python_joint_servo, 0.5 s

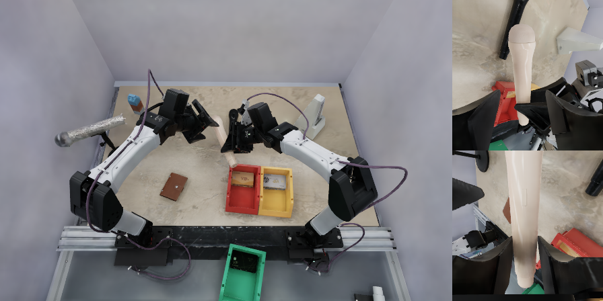R joints 33 91 69 -24 -26 37, 285 6 168, 26 71 -65, 24 -70 -67, 36. L joints -26 85 75 -36 10 -60, 336 76 222, 54 -47 -70, 27 -69 67, 67. Camera -152 13 951, 48 0 -88, 0 -100 0
right.servo_j([0.575, 1.595, 1.199, -0.415, -0.459, 0.647])
right.gripper.move(0.036)
left.servo_j([-0.460, 1.485, 1.314, -0.629, 0.175, -1.042])
left.gripper.move(0.067)

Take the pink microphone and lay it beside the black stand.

right.servo_j([0.576, 1.587, 1.206, -0.420, -0.457, 0.643])
right.gripper.move(0.000)
left.servo_j([-0.461, 1.485, 1.314, -0.628, 0.175, -1.043])
left.gripper.move(0.066)
